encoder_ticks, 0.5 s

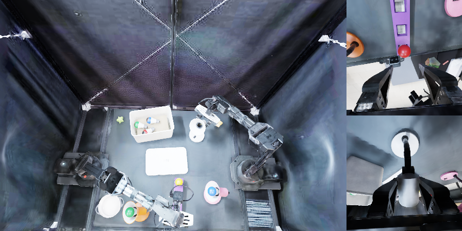R joints -54 8 8 23 79 71, 246 -176 152, -30 25 -92, -65 -76 0, 36. L joints -26 44 -50 -1 91 -113, -258 -39 147, -4 -7 -100, -8 -99 7, 60. Camera -219 6 1230, 44 -1 -90, 2 -100 3
1434,2143,2142,2314,2951,2860,36,1754,2545,1478,2040,3089,768,60

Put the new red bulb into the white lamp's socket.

1434,2143,2142,2314,2951,2860,0,1758,2616,1464,2037,3080,771,60
